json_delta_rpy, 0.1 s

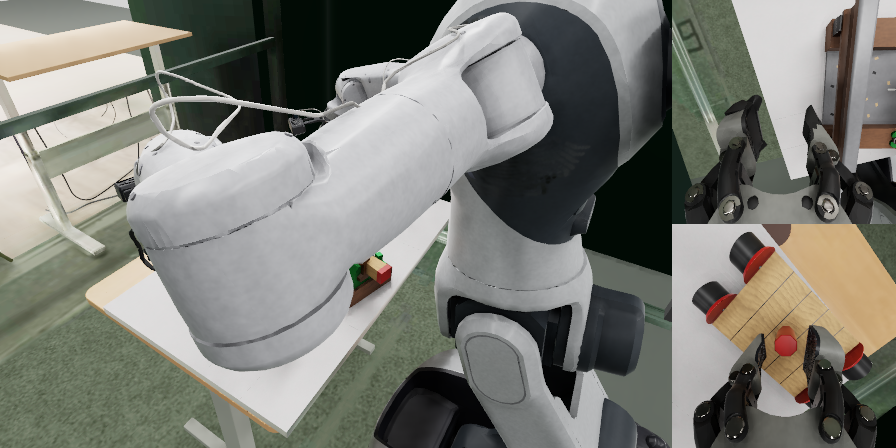R 585 -263 69, 33 38 -86, 75 -66 0, 40. L 408 350 217, 48 -12 -87, -26 -97 0, 39. Camera -114 660 698, 44 -67 -60, -83 -55 0

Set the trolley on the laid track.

{"right": {"position": {"x": -0.3, "y": 0.3, "z": -0.8}}, "left": {"grip": 0.33}}
